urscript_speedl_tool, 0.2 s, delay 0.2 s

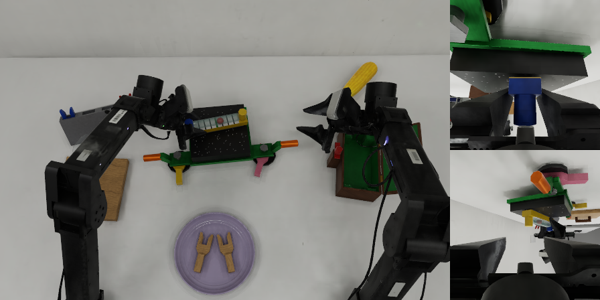R 184 734 472, -83 44 35, -39 0 -92, 53. L -83 805 499, 74 64 17, -23 0 97, 32. Camera 885, -2 88 47, 100 2 0

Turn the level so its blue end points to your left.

speedl(in_tool([0.000, 0.000, 0.000, 0.00, 0.00, 0.00]), a=5) # right
rq_move(100) # right
speedl(in_tool([0.017, 0.006, 0.015, 0.10, -0.04, 0.06]), a=5) # left
rq_move(255) # left
